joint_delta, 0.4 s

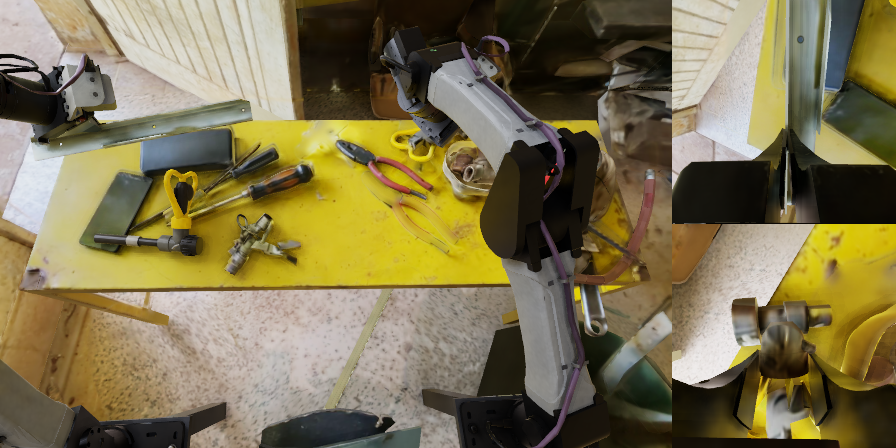R joints 15 149 133 -62 45 70, 539 -264 26, 32 -65 -69, -87 -48 4, 46. L joints 13 123 111 -58 31 92, 495 368 122, 40 -43 -81, -92 -19 -35, 2. Camera 96 -5 613, 38 -4 -92, -5 -100 3

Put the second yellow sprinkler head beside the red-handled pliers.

R530412517417507528454 L500500500500500500498
